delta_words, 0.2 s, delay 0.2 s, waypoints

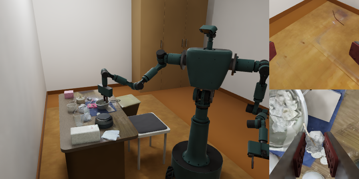R -257 713 1660, -1 100 10, 74 8 -67, 19. L 711 801 909, -33 59 -74, -90 2 43, 86. Base. Head -45 39. Camera 822, 0 34 94, 100 0 0

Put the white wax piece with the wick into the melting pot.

R left 39 down 16 away 63 tipnear 3 tipright 1 close 5 L up 1 near 1 tipaway 0 B500500499
